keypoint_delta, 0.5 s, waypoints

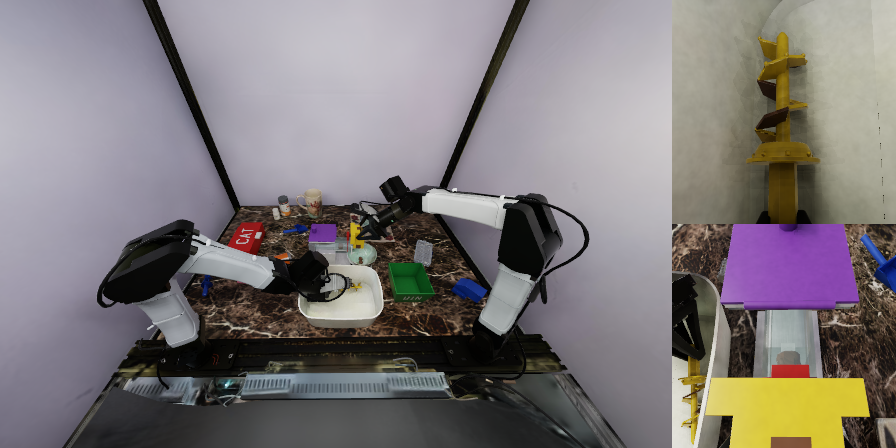R 83 464 491, -76 65 2, 3 0 100, 42. L -21 605 363, 52 77 37, 1 43 -90, 14. Camera 643, 0 65 76, 100 0 0

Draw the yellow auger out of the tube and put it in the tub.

R499505503501498510500499488 L507503501507491511507503486
